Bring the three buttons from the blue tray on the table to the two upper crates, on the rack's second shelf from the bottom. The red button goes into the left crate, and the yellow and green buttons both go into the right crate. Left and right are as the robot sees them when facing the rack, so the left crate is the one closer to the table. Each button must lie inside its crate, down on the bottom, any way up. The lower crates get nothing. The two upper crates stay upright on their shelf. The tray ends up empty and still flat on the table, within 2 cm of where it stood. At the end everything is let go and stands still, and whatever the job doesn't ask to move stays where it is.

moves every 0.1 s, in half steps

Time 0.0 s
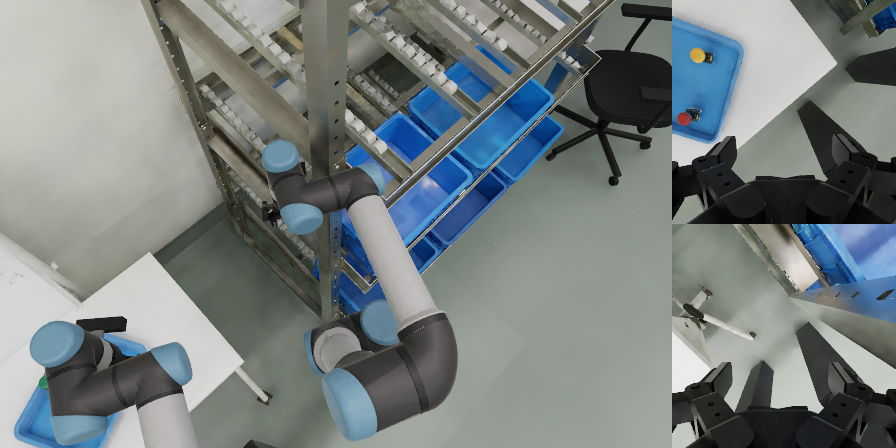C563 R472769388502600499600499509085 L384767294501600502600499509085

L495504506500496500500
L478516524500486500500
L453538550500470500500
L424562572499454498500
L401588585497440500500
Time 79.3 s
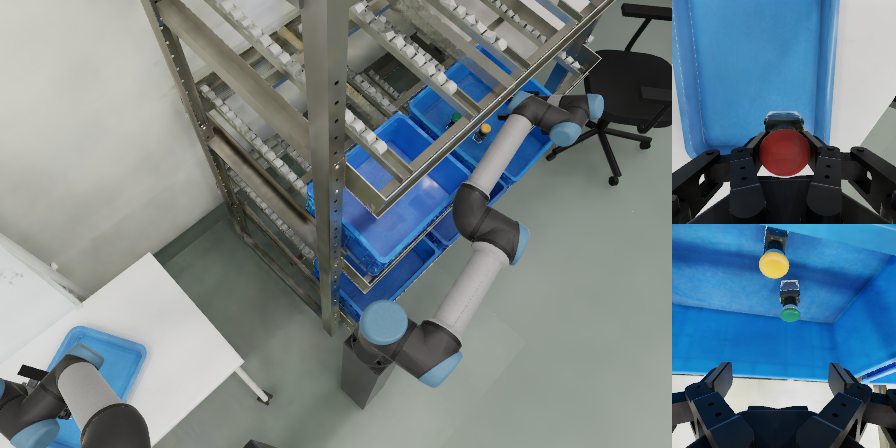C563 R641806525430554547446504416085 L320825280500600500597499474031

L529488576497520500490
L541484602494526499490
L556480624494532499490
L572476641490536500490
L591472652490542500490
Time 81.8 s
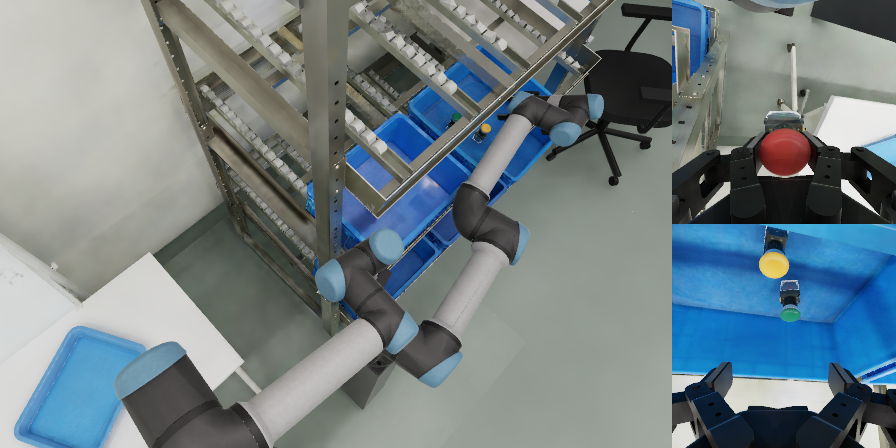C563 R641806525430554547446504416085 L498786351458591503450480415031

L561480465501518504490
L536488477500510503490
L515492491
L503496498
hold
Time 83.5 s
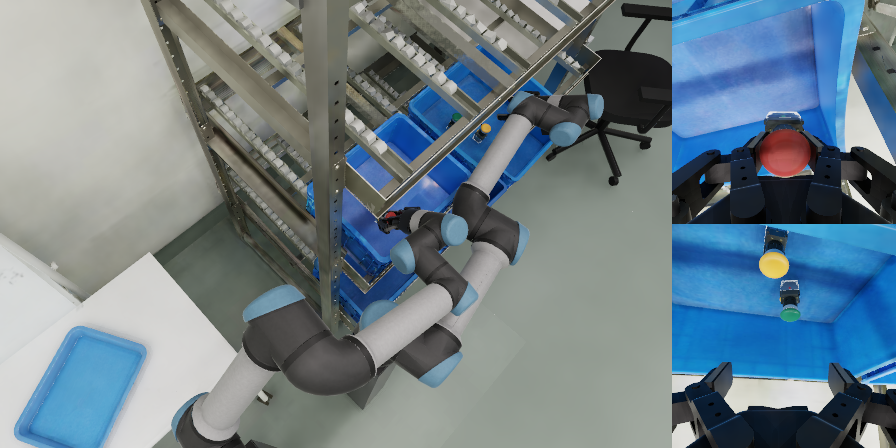C563 R641806525430554547446504416085 L537803414453572551418487444031

L509524544506506508490
L497510512
L495506504
L494504502
L497504502
L494504502
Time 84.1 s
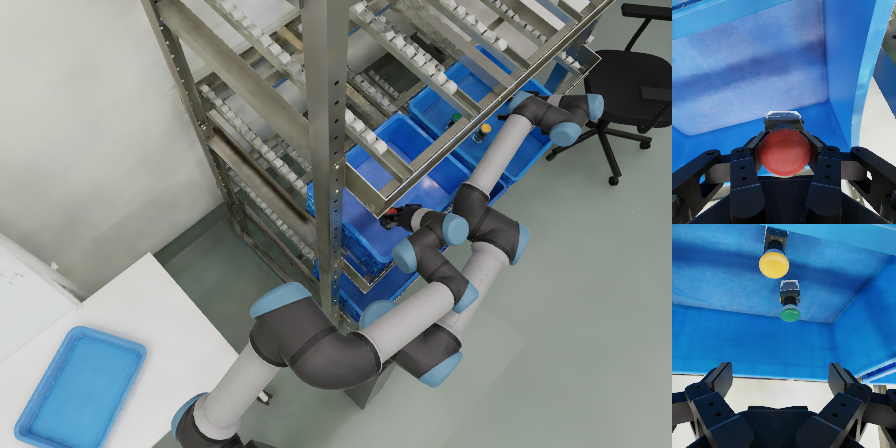C563 R641806525430554547446504416085 L538806420452569555417486446031

L497502502
hold
hold
hold
L498512504498496497490
L498544517489488486490
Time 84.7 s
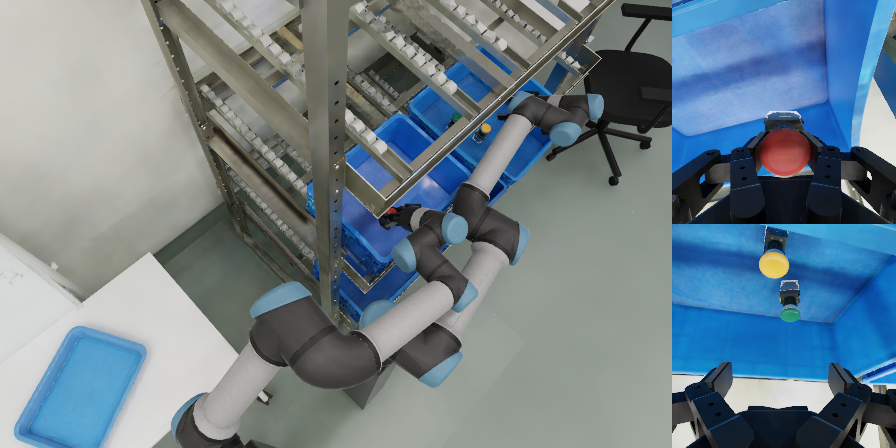C563 R641806525430554547446504416085 L538807420452570553418486444031

L495584532479476473490
L492618545471468459490
L490632549467460455490
L490632549465458451490
L492616545467460455490
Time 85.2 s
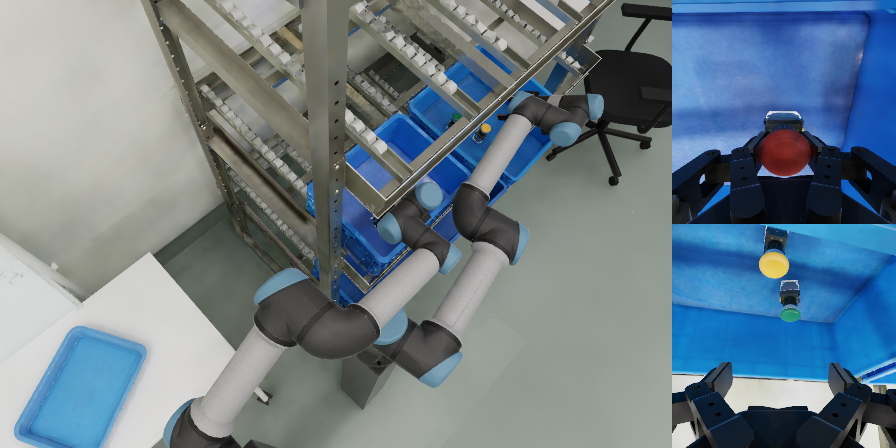C563 R641806525430554547446504416085 L536830429466590526431495428031

L491592535473468462490
L493558521483478475490
L496528508491490489490
L498508501
hold
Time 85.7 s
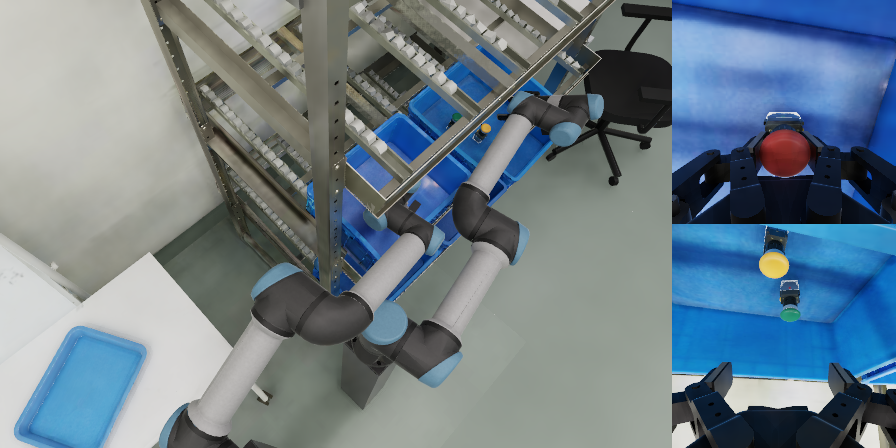C563 R641806525430554547446504416085 L535843434480598510442497419031

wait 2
L500504500
L500504500
L498506501
L498506501
L498506501
L500506500
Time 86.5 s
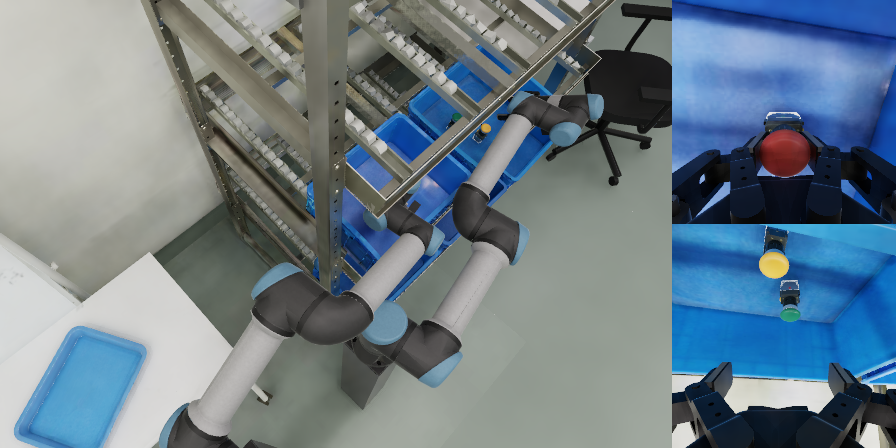C563 R641806525430554547446504416085 L535844434480597510442496419031

L500506500
L498508501
L498508501
L498508501
L500506500
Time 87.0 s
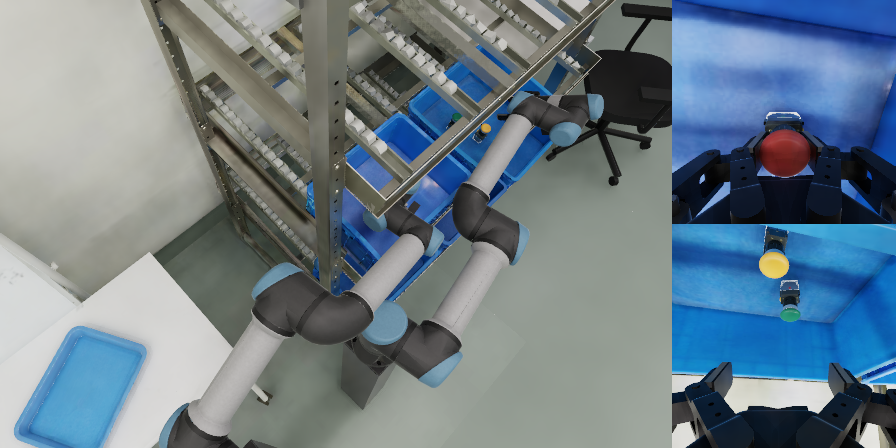C563 R641806525430554547446504416085 L535845434480597510442496419031

L498506501
L498506501
L498508501
L500508500
L500506500
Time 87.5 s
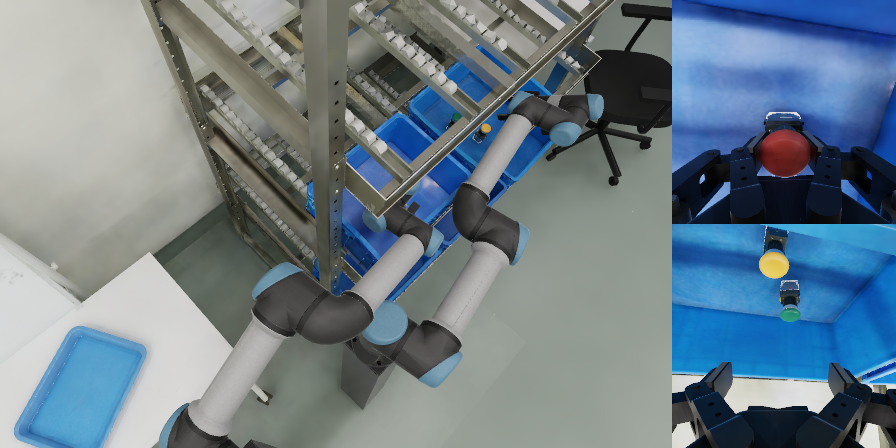C563 R641806525430554547446504416085 L535846434480597510442496419031

L498506501
L498506501
L498508501
L500506500
L500506500
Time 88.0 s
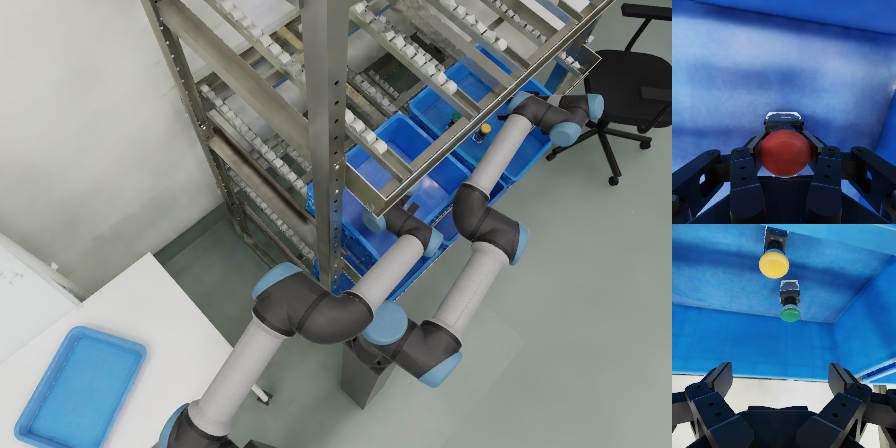C563 R641806525430554547446504416085 L535847434480597510442497419031

L500500500
hold
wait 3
L500502500500500500535
L500502500500500500535
L500500500500500500535
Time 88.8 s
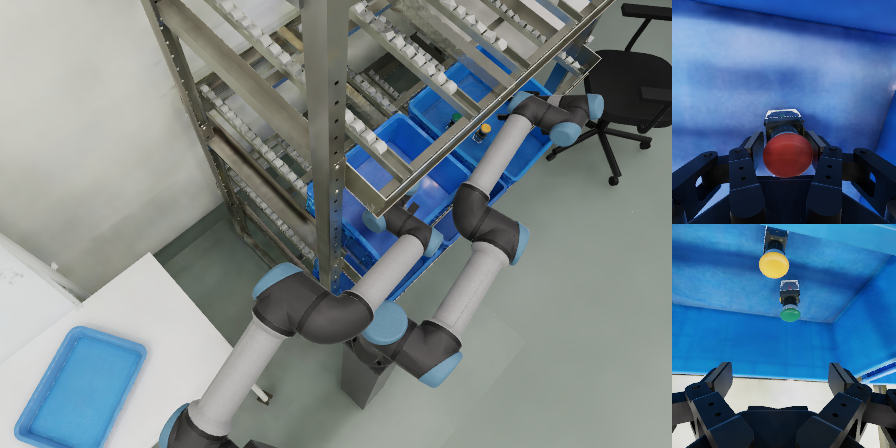C563 R641806525430554547446504416085 L535847434480597510442496419046

L500500500500500500526
L500500500500500500513
hold
hold
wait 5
L505468491505506506519
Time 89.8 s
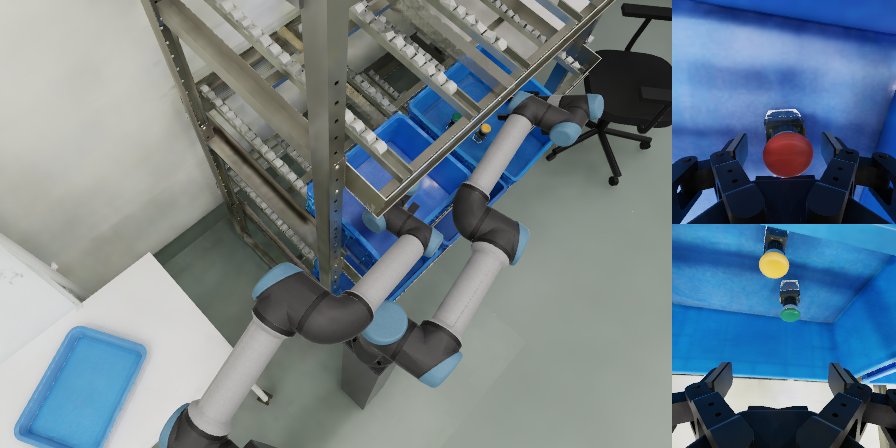C563 R641806525430554547446504416085 L535847434480597510442497419066

L511434484510512513519
L512418476514520522518
L510424477517522525505
L509428473518524526500
L510424474520522525500
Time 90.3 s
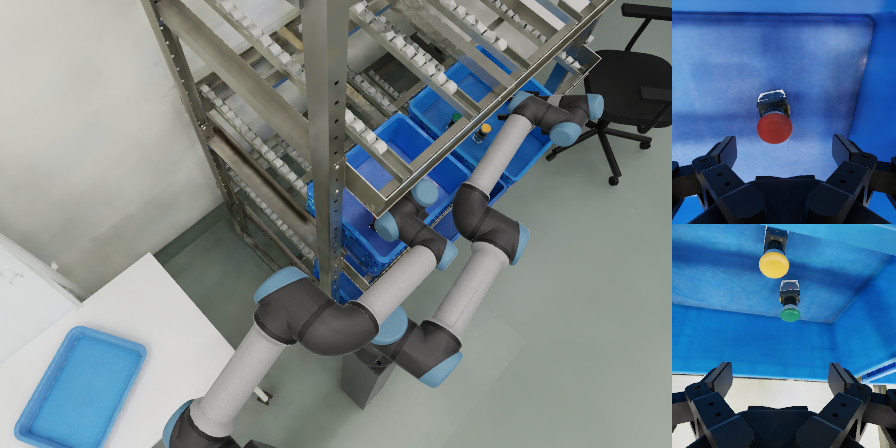C563 R641806525430554547446504416085 L536832429466591525431494428085

L509420473520524525500
L509418473522524526500
L509416470521524527500
L511414469521522524500
L513412467520522525500
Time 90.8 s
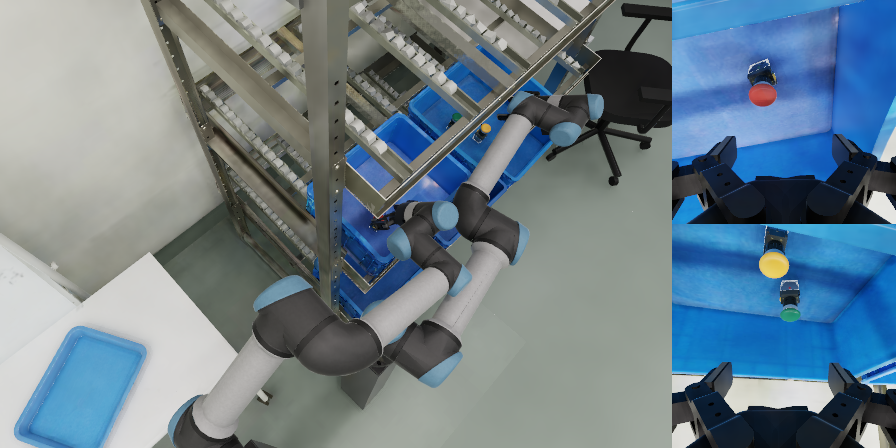C563 R641806525430554547446504416085 L537816423454577545421489440085

L511410466521522524500
L510438477515514516500
L506468488506506505500
L506490498
L505492496
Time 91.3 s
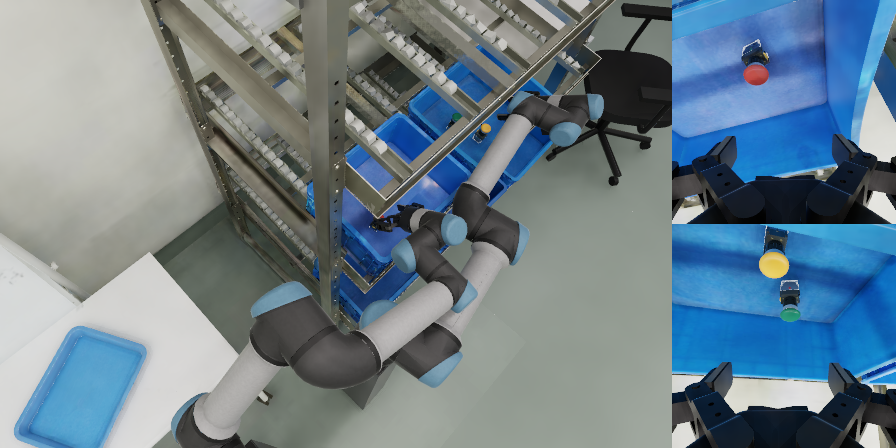C563 R641806525430554547446504416085 L537808420451569554418486445085

L504490499
L504492499
L503492500
L502496499
hold
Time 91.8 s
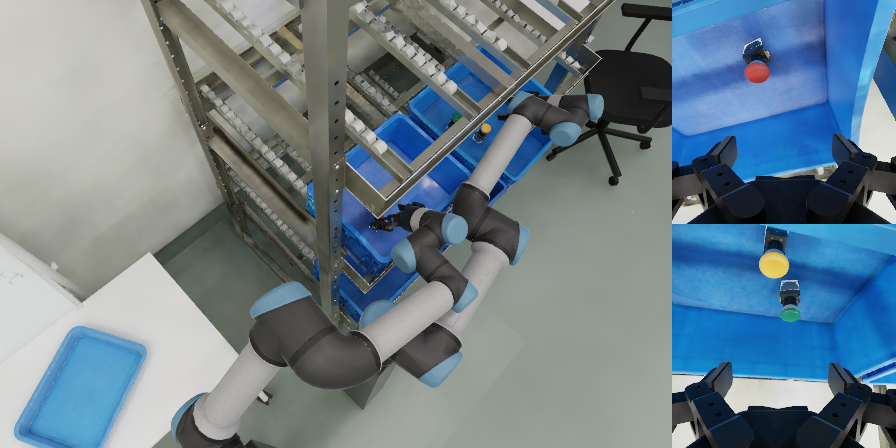C563 R641806525430554547446504416085 L538807420452569554418486445085

hold
hold
hold
hold
hold
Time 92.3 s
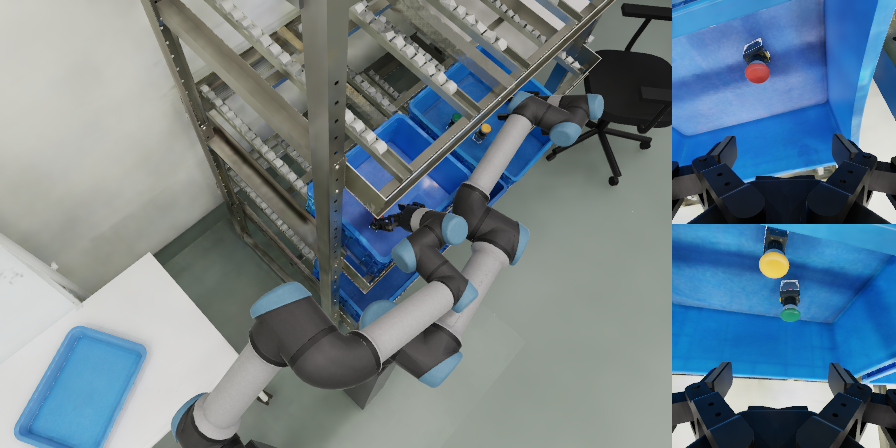C563 R641806525430554547446504416085 L538806420452569554418486445085

hold
hold
hold
hold
hold
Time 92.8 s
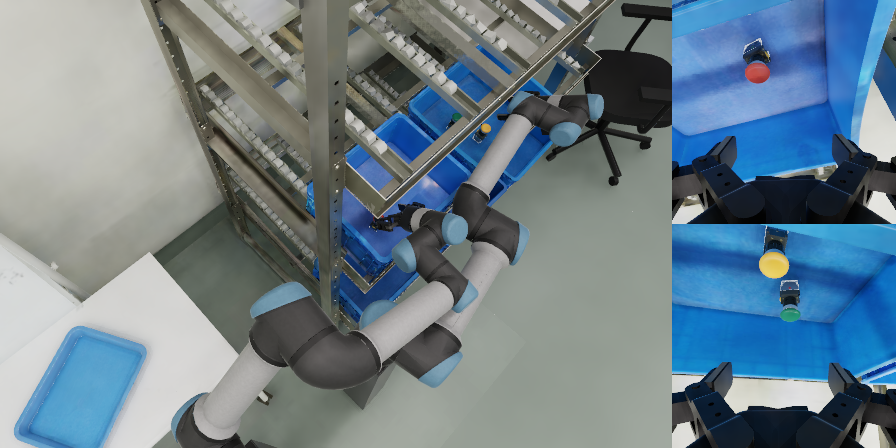C563 R641806525430554547446504416085 L538806420452569554418486445085

hold
hold
hold
hold
hold
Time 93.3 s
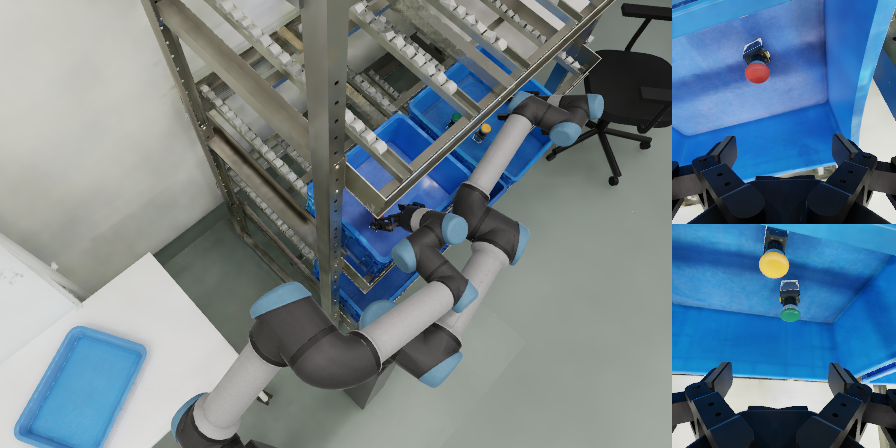C563 R641806525430554547446504416085 L538806420452569554418486445085

done
